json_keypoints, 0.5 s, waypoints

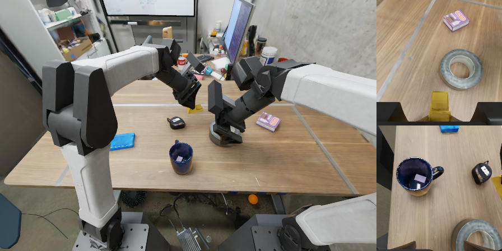R 269 -80 159, 14 55 -82, 99 -5 13, 74. L 414 30 162, 22 -67 -71, -94 -33 2, 28. Camera -61 26 545, 69 2 -73, 2 -100 -1
{"right": {"points": [252.3, -145.8, 257.2, 222.6, -76.9, 152.5, 315.5, -82.1, 164.7]}, "left": {"points": [388.0, 110.0, 247.4, 391.5, 22.0, 162.4, 437.3, 37.9, 161.5]}}

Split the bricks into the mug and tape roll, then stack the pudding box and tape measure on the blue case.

{"right": {"points": [280.8, -278.3, 206.1, 285.1, -190.3, 112.1, 371.3, -218.7, 136.4]}, "left": {"points": [344.3, -36.1, 231.5, 374.9, -93.9, 130.4, 390.5, -81.4, 130.0]}}
